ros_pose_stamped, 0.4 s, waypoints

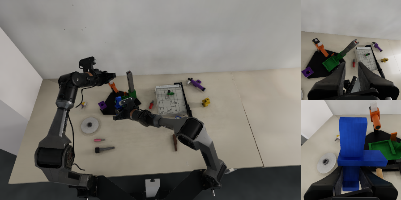R 364 149 100, 53 66 -53, 55 -74 -39, 26. L 415 167 334, 59 -43 -68, -17 -89 42, 22. Camera -130 5 992, 53 -3 -85, -6 -100 0
right_pose: {position: {x: 0.3639, y: 0.1494, z: 0.1005}, orientation: {x: -0.855, y: -0.185, z: -0.374, w: 0.307}}
right_gripper: {position: 0.0259}
left_pose: {position: {x: 0.4146, y: 0.1667, z: 0.3337}, orientation: {x: 0.916, y: -0.011, z: 0.327, w: 0.233}}
left_gripper: {position: 0.0219}

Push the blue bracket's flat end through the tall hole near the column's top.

right_pose: {position: {x: 0.3970, y: 0.1665, z: 0.1517}, orientation: {x: -0.820, y: -0.032, z: -0.383, w: 0.423}}
right_gripper: {position: 0.0000}
left_pose: {position: {x: 0.4147, y: 0.1667, z: 0.3340}, orientation: {x: 0.916, y: -0.010, z: 0.327, w: 0.233}}
left_gripper: {position: 0.0227}
